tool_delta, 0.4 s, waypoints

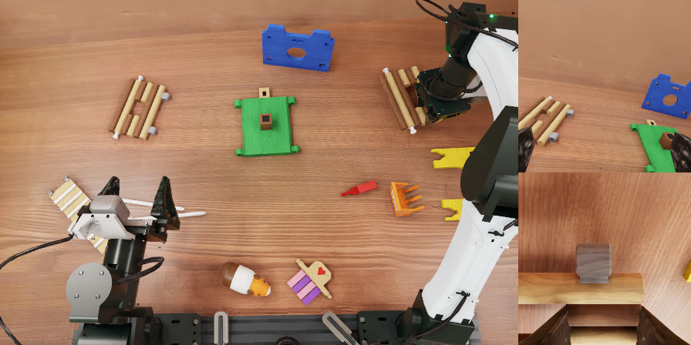R 331 734 386, 0 100 -3, 24 -3 -97, 40. L -219 585 186, 8 3 100, 98 -18 -7, 91. Camera 786, -4 94 33, 100 4 0

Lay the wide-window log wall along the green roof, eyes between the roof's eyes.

R459479459504504426460 L500500500
